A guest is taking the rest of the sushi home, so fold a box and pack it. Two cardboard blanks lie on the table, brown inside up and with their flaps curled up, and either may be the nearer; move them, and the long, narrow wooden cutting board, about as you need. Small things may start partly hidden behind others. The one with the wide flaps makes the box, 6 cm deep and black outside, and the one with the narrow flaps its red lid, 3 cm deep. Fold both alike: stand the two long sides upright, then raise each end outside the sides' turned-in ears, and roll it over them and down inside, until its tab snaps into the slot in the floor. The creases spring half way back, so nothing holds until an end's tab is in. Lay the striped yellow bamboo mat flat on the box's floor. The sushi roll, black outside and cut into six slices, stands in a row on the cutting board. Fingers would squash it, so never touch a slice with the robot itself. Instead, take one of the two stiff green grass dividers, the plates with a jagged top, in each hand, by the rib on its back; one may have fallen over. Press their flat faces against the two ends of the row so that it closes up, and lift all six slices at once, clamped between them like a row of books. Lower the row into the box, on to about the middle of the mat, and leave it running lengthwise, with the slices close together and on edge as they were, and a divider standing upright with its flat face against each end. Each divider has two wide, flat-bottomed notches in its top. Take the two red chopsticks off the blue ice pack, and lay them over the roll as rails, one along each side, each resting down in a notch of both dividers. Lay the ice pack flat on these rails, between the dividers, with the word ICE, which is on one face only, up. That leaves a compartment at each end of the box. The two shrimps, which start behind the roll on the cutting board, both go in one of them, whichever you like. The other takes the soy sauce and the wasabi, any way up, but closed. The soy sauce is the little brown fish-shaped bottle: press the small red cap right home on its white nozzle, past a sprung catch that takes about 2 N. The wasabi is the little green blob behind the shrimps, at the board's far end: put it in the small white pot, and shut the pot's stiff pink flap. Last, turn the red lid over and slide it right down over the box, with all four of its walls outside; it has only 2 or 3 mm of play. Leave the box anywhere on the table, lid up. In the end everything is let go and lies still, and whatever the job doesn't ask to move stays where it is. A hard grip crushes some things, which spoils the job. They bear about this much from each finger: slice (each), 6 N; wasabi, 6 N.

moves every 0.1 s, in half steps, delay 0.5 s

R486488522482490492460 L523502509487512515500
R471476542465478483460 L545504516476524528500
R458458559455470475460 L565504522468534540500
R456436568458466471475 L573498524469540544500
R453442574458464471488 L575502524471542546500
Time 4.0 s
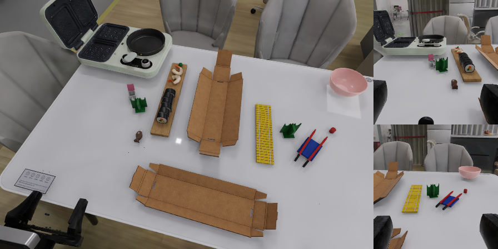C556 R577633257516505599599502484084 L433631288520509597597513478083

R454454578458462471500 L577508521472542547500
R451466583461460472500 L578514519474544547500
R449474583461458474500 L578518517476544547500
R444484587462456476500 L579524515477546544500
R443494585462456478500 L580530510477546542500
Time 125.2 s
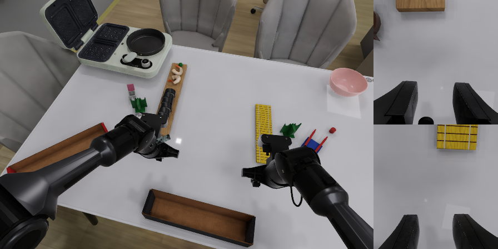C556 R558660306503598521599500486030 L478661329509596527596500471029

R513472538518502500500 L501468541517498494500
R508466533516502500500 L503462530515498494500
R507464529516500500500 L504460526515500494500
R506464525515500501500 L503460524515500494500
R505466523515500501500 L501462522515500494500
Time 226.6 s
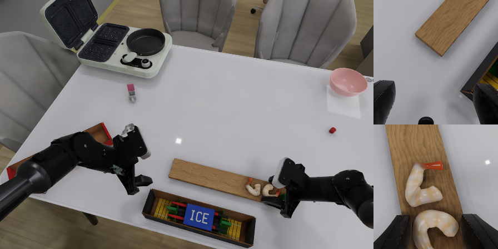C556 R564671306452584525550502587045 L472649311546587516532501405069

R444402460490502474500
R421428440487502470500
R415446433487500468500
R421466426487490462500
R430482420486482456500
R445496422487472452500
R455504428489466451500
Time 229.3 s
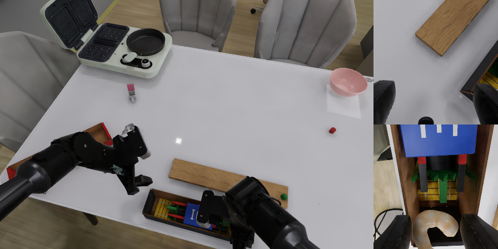C556 R538658279515599497530498596045 L472649311546587516532501405069

R501500504500500502512
R500494502
R517468519516500509500
R531442536530500516500
R567442559528500516500
R592456569519498512500
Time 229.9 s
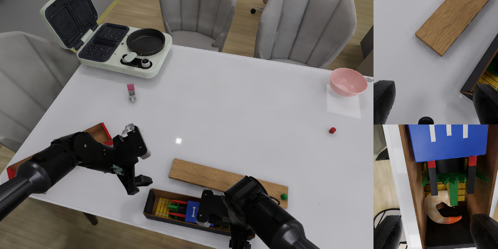C556 R538659280516599498529497596064 L472649311546587516532501405069

R573486551502496526500
R539498534492496545500
R501510522491498561500
R480516521495502569500
R479514534506508570500
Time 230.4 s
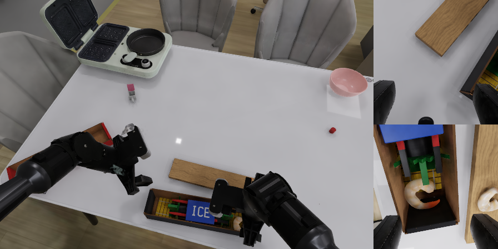C556 R546653287510599510531488594065 L472649311546587516532501405069

R485516540512514569500
R496512546518518562500
R503508549523520554500
R504500546524520544500
R504494542523520536500
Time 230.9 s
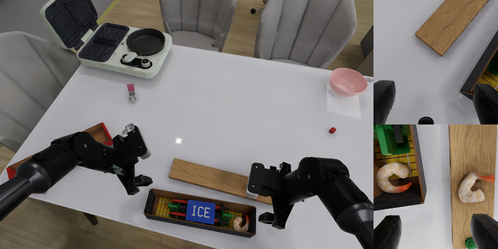C556 R556656294481598505534502594065 L472649311546587516532501405069

R497488531517516529500
R491484523514512524500
R485480514508508519500
R481478506506506517500
R479478505504506516500
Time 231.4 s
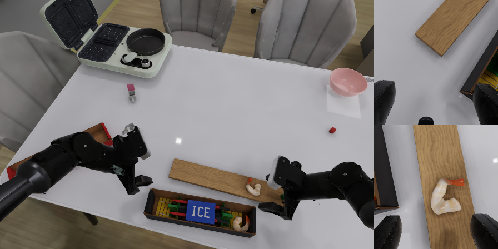C556 R560663303453586520543503590065 L472649311546587516532501405069

R478478503501504514500
R478478503501504514500
R478478503501504514500
R480478501501504512500
R484482500502502510500
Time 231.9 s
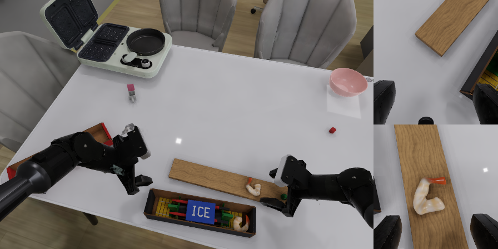C556 R562665306449582527547500588065 L472649311546587516532501405069

R489486498501500506500
R494492499
R498496498
hold
hold
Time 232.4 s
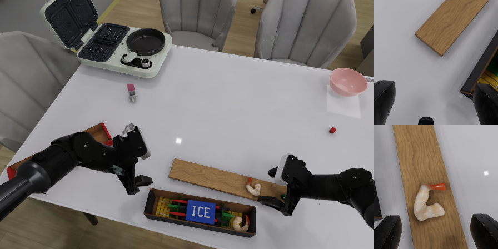C556 R560664306446579528549502587065 L472649311546587516532501405069

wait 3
R496506501499490496495
R494514499496478491495
R490524500495468487491
R490532500494464483493
R490532502495474487500
R493530504498484490500
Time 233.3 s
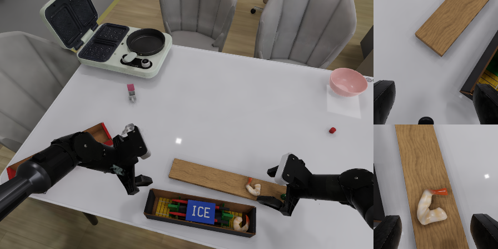C556 R559662306445578529549502587064 L472649311546587516532501405069

R495526505499492494500
R499518506501496494500
R500516508501498494500
R500518510503500493500
R500522510
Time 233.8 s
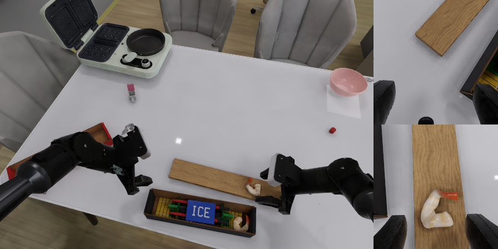C556 R556666306446583517533503594054 L472649311546587516532501405069

R500522508
R501518506
R501514504
R500512502
R500510502
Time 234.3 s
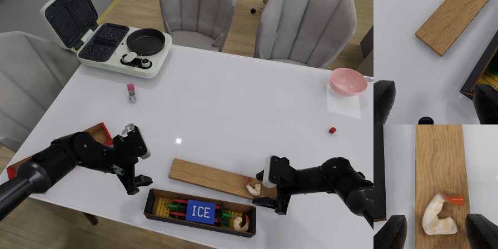C556 R555669307447583515530503595054 L472649311546587516532501405069

R502510502
R502510502
R502508502
R502506500
hold
hold
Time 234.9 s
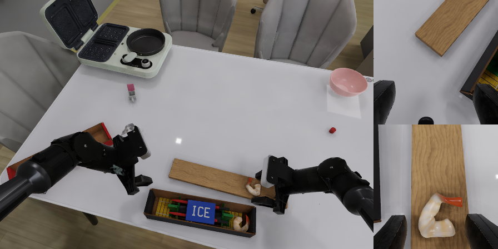C556 R555670307448584515530502595054 L472649311546587516532501405069

hold
R500500500500500500495
R500500500500500500495
R500500500500500500495
R500500500500498500495
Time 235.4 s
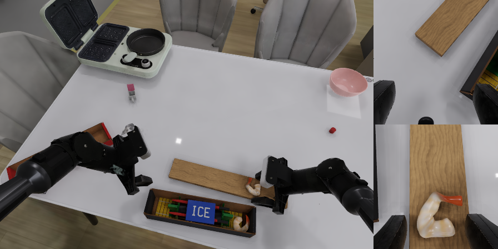C556 R555671307448584515531501595054 L472649311546587516532501405069

R500500500500500500495
R500500500500500500495
R500498500500500500495
R500498500500500500495
R500498500500500500495
R500498500500500500495
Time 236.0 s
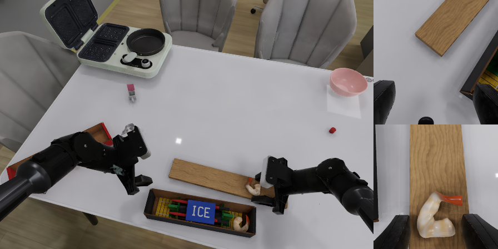C556 R555671307448584515531501595045 L472649311546587516532501405069

R500500500500500500495
R500500500500500500495
R500498500500500500495
R500500500500500500495
R500500500500500500495
